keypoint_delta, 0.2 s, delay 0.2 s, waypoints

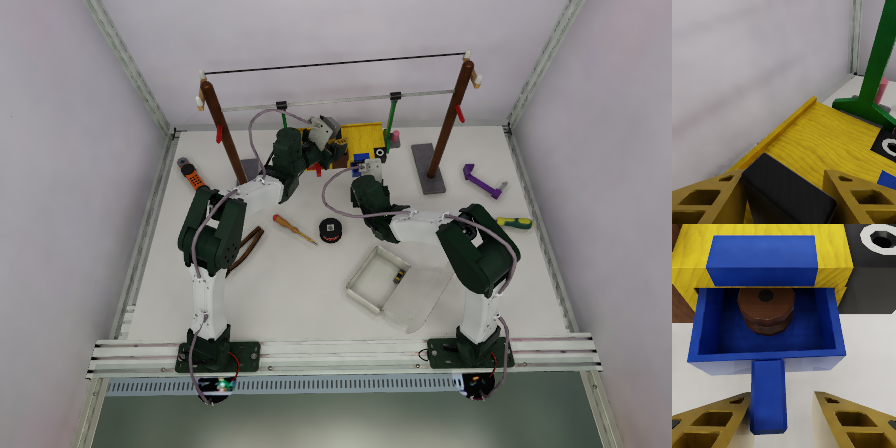R 74 848 616, -6 45 89, 100 -1 7, 26. L -2 748 698, 71 12 69, 67 15 -72, 37. Camera 950, -1 87 50, 100 1 0

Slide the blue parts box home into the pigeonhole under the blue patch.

R492502519500455516491457516 L502505496472499528521512474
